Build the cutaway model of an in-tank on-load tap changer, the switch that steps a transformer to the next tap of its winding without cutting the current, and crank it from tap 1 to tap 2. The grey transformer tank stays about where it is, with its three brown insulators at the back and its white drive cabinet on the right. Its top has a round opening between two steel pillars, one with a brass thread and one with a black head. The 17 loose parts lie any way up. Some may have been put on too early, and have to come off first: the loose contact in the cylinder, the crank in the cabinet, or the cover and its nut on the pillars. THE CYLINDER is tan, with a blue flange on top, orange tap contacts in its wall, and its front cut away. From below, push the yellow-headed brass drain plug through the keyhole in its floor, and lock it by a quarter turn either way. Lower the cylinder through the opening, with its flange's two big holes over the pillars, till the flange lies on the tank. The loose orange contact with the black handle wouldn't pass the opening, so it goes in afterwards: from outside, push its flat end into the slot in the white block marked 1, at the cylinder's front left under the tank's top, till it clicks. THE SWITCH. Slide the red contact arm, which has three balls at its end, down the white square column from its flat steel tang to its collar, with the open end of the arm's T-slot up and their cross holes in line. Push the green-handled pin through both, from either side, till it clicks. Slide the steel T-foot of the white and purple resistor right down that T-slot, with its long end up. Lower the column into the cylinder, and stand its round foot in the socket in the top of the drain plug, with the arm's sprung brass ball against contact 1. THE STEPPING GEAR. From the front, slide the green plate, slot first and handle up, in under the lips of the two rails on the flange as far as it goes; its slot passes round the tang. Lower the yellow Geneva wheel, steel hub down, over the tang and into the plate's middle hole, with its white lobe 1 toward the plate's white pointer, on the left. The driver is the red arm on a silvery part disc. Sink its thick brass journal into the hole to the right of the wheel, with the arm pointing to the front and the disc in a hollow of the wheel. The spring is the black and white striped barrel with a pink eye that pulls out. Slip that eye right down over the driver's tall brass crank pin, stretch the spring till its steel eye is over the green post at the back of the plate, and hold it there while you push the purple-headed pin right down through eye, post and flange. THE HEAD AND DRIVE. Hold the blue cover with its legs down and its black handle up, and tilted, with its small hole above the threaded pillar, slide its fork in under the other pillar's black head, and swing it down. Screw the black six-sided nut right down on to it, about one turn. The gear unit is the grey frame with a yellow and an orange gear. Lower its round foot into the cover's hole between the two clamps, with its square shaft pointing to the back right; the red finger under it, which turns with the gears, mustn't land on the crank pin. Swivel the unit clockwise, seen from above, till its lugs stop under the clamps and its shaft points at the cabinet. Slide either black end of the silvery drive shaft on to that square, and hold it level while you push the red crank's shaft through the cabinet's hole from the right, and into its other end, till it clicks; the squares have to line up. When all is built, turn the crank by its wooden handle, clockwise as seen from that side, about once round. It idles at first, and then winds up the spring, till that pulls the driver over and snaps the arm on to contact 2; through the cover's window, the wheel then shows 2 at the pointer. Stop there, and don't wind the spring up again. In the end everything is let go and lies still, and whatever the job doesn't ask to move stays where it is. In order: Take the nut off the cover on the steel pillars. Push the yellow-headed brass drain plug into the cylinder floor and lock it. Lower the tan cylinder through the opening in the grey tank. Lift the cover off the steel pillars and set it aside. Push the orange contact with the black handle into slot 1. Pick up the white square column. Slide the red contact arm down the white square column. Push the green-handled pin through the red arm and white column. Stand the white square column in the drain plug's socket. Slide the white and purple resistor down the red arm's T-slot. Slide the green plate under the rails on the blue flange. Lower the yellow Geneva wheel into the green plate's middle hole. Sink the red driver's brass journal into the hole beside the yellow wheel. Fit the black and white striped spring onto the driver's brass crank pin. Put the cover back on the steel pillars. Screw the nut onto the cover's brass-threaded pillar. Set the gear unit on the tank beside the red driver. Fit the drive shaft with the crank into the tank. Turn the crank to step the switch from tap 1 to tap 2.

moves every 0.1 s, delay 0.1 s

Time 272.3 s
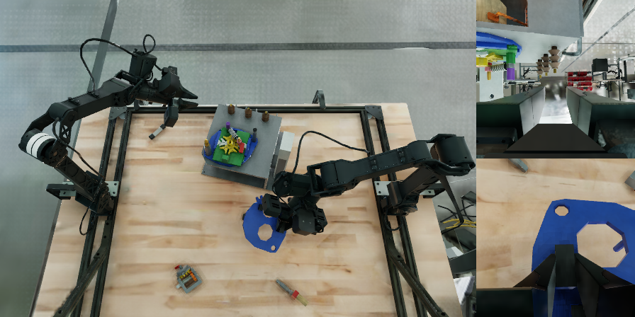C564 R524732304455580461411458517014 L466712398588547511490496599022

R457457538485532511490
R460455540484531512490
R465454542483530512490
R468452544482529513490
R473451545481528514490
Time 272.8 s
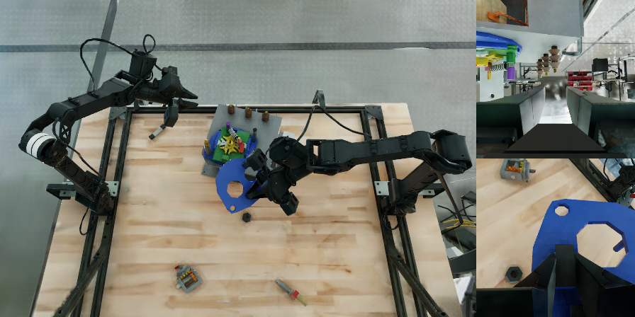C564 R503712323424561478444456571014 L466712398588546510490496599022

R477451547479527514490
R481455547477526514490
R484458547475525514490
R486474543473524510490
R487487539470522507490
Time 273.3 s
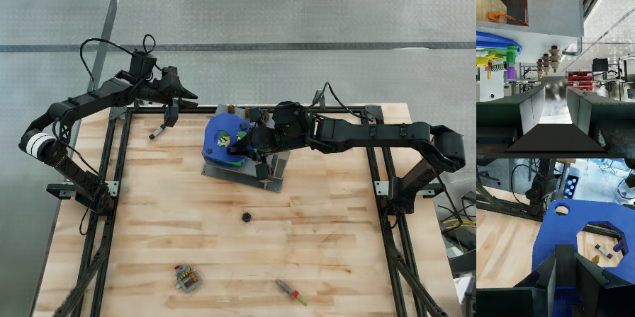C564 R491691346408538500493483598014 L466712398588546510490496599022

R488512530471518501490
R489526524473515498490
R493525512484508498490
R497518504494503499490
R500508500
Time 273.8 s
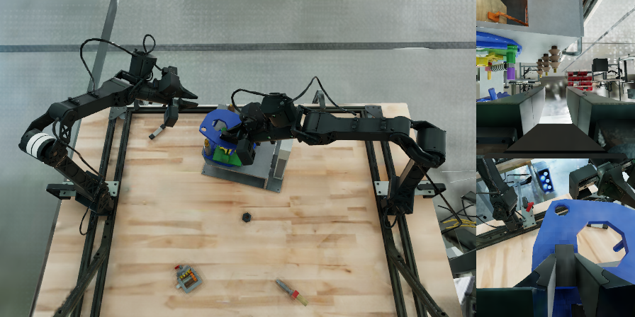C564 R487698358409541511521523595014 L466712398588546510490496599022

R500503500
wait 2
R500498500
hold
R500501500
R500503500501500499490
R500504500
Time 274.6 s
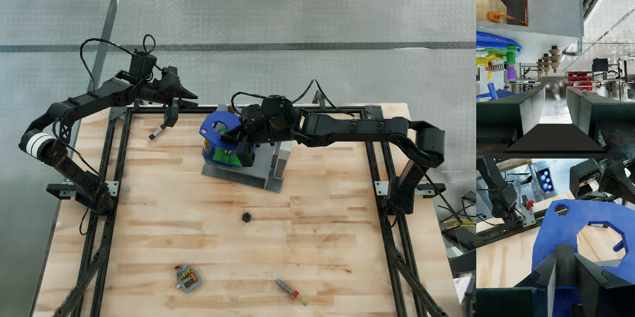C564 R487700358409541510521522595014 L466712397588547510490496599022

R500503499
R500503500
R500504500501500499490
R500505500
R501504500
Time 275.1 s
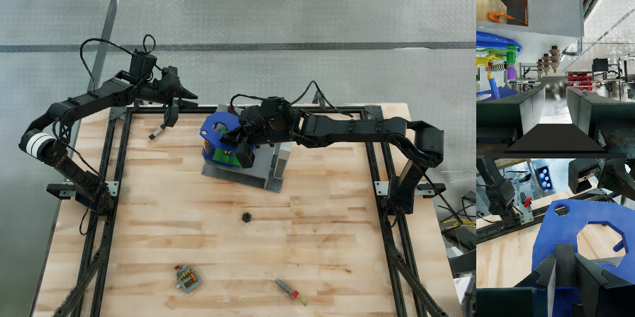C564 R487702358410542511521520596014 L466712397588547510491496599022

R501505499500500497490
R500505500501500495490
R500503501501500497490
R500503501501500497490
R500504500501500496490
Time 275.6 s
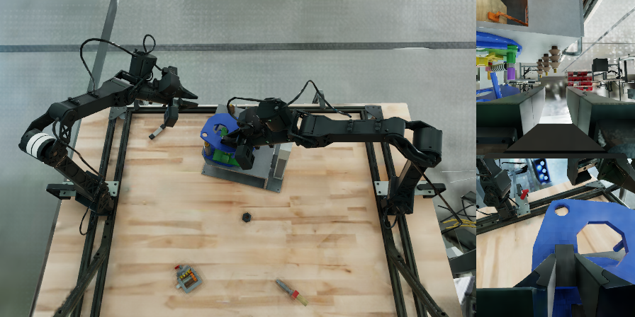C564 R487704358412546511522518596014 L466712397588547510491496599022

R500503500501500497490
R500504500501500497490
R500504500501500496490
R500503500501500497490
R499502499501500497490
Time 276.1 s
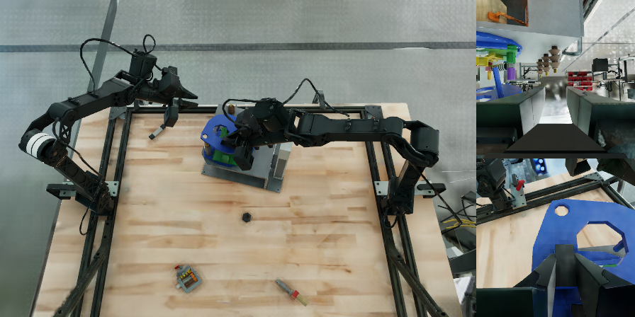C564 R487706358415551512523515596014 L466712397588547510490496599022

R500504500501500496490
R500502500
R500503501501500497490
R499504500502501496490
R500505500502500495490
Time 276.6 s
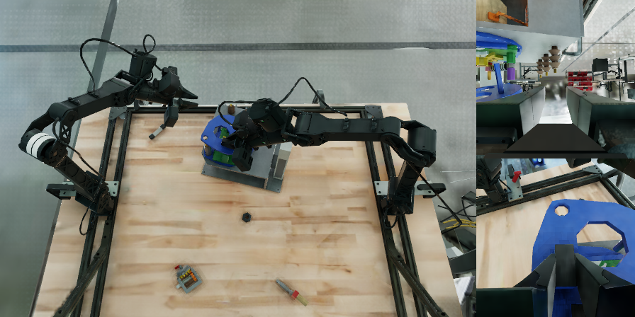C564 R487708358418556513524512596014 L466712397588547510490496599022

R500505499502500494490
R500505500501500494490
R499505499501500495490
R500505500502500495490
R500505500502500494490
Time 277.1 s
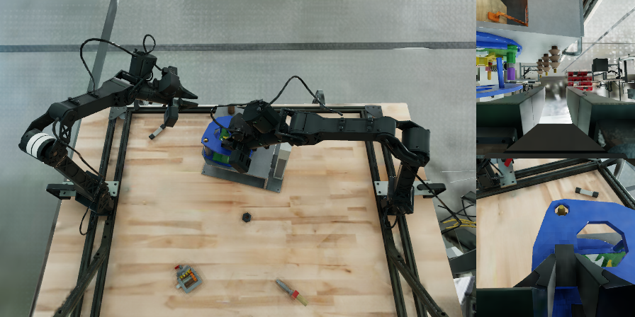C564 R487710358424563515524507597014 L466712397588547510490496599022

R500505500502500494490
R499506500502501495490
R499505499501500496490
R500500500500500500490
R500500500500500500490
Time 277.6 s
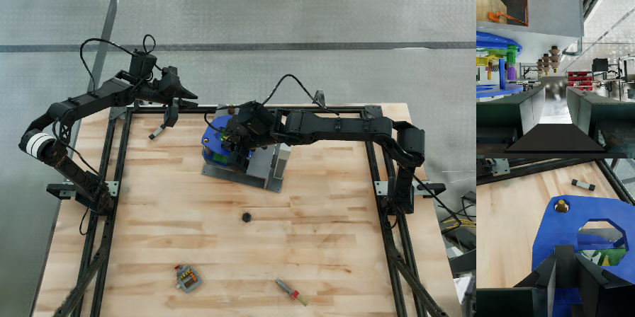C564 R487711358428567517525502597014 L466712397588547510490496599022

hold
hold
hold
hold
R500500500497500499490
R501501499495500498490
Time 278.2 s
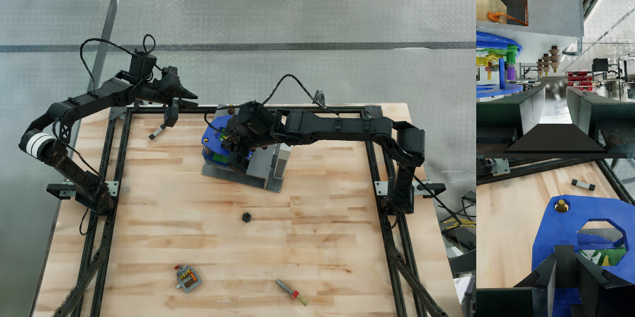C564 R487711358428568517525502597014 L466712397588546510490496599022

R501501500497500497490
R501503500499500497490
R500505499500500496490
R500507500501501495490
R500506499501500496490
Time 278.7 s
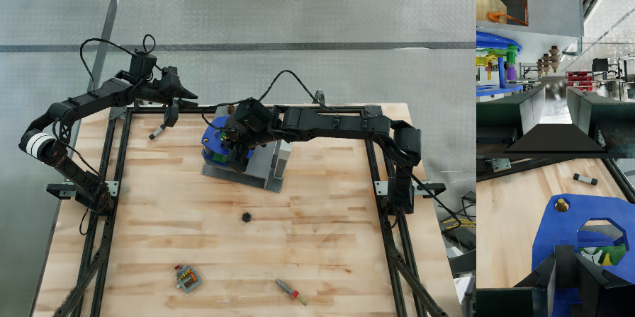C564 R487711358431571515525504597014 L466712398588546510490496599022

R500507499501500496490
R500508500501500495490
R499508500501500495490
R500500500500500500490
R500500500500500500490
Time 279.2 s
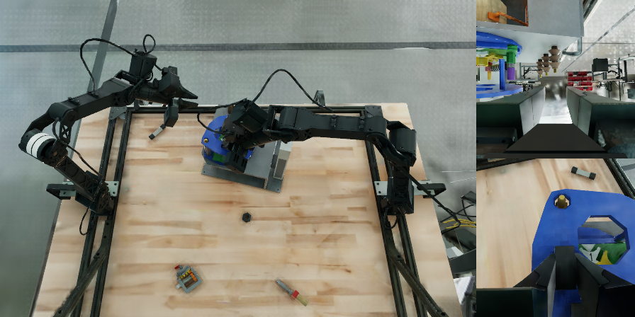C564 R487711358435574517525500597014 L466712398588546510490496599022

R500503500
hold
R500502500
R500503500
R501501499498500499490
R502500498496500499490
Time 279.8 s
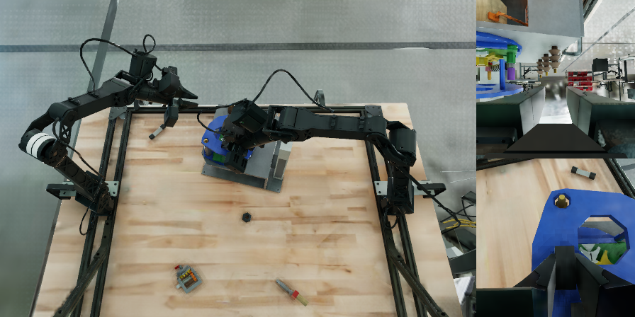C564 R487711358435574517525500597014 L466712397588547510491496599022

R504498499495500499490
R504497498494500499490
R503499498496500499490
R502499498
R501500498
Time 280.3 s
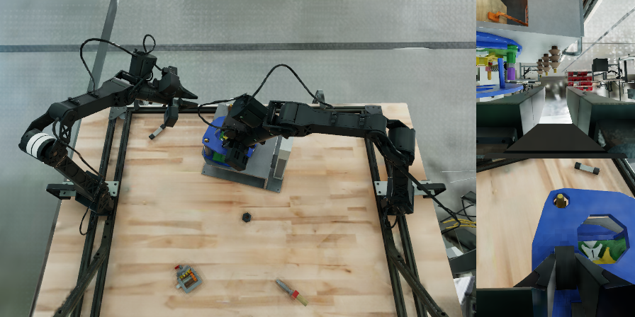C564 R488711358436576512525506597014 L466712397588547510491496599022

hold
R501500498
hold
hold
R501501498
R500501499499500499490
R500501501498501498490
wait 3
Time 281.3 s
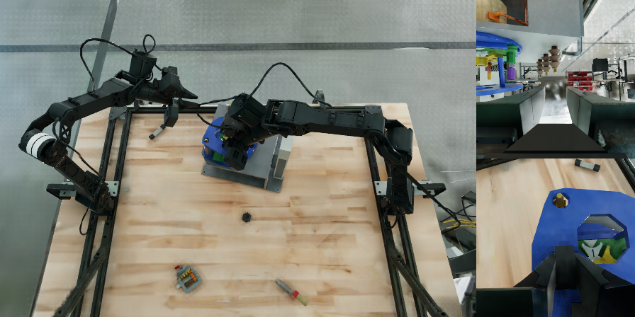C564 R488711358437577511526507596014 L466712398588546510491496599022

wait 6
R499501499499499499490
hold
R499502499500499497490
R500504500501500495490
R500505499502500494490
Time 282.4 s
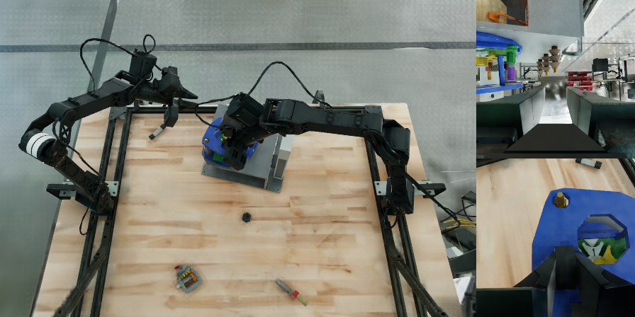C564 R488711358439579510525507596014 L466712397588546510491496599022

R500506498502500494490
R500503498501500497490
R500503499500500498490
R500503500500500498490
R500503500501500497490
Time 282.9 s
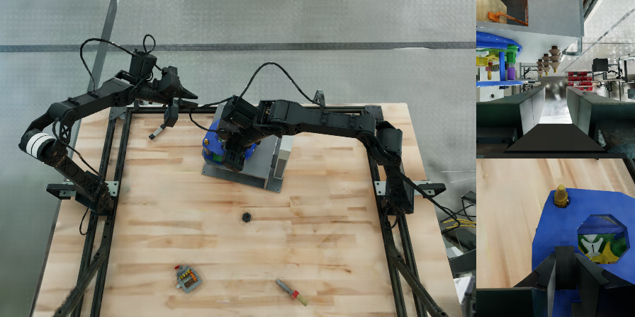C564 R488713358445582513526502597014 L466712397588546510491496599022

R500503499501500497490
R500502499
hold
hold
hold
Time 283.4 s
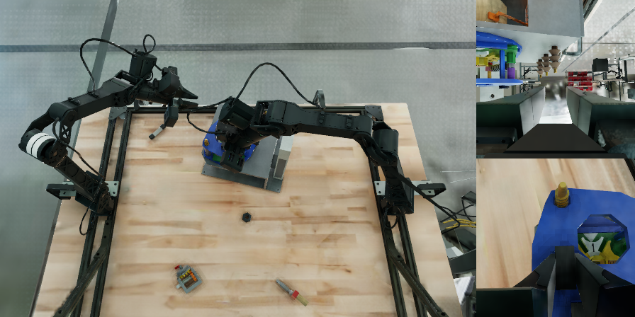C564 R487714358447584513525501597014 L466712397588546510491496599022

R501501499500500499514
R501501500500500499511
R500500500500500500509
hold
hold
hold
